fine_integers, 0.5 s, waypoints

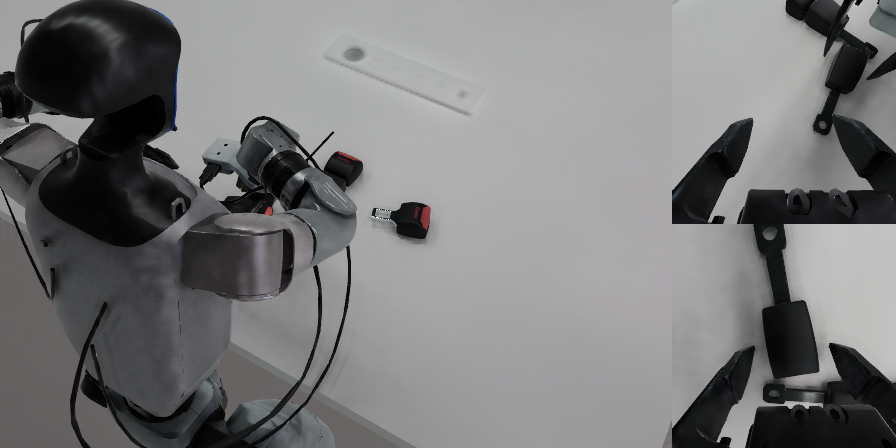R 251 63 24, -5 30 -95, 100 9 -2, 82. L 262 219 74, 41 -52 -75, -77 -64 2, 82. Camera -339 -471 954, 53 34 -77, 54 -84 -1
25114,6338,2421,-19508,-21239,-2773,8196,26168,21852,7393,24248,-11212,9068,8191

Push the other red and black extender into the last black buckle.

26723,3806,6421,-20975,-19724,-3994,8220,25821,18669,7393,23581,-12041,8856,8178
